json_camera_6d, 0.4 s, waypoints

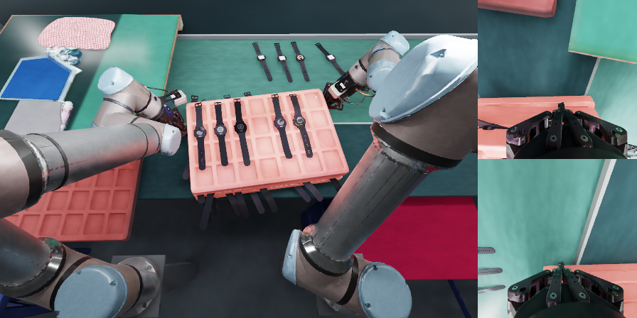R 325 -204 885, -42 42 80, 13 91 -40, 0. L -190 -97 817, 42 32 85, -13 -90 41, 0. Camera 759, 1 -40 -91
{"right": {"position": [0.325, -0.204, 0.885], "rotation": [0.897, 0.063, 0.438, 0.133, 0.906, -0.403], "gripper": 0.000}, "left": {"position": [-0.190, -0.097, 0.817], "rotation": [-0.900, 0.280, 0.333, -0.131, -0.904, 0.406], "gripper": 0.000}}

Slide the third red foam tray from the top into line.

{"right": {"position": [0.307, -0.215, 0.889], "rotation": [0.889, 0.042, 0.456, 0.163, 0.902, -0.400], "gripper": 0.000}, "left": {"position": [-0.195, -0.098, 0.814], "rotation": [-0.893, 0.300, 0.335, -0.155, -0.904, 0.398], "gripper": 0.000}}
